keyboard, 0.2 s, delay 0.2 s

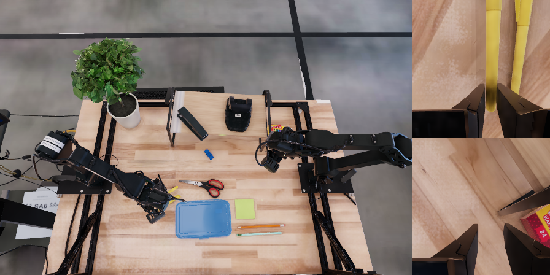R 258 920 377, -34 88 33, 58 -9 81, 21. L -210 1017 186, 3 100 -4, 55 -5 -83, 8. Camera 1051, 1 91 42, 100 -1 0

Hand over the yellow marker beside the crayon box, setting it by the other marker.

R> d7 f1 w9 k3 e3 j1 x1 L> a2 f6 x8
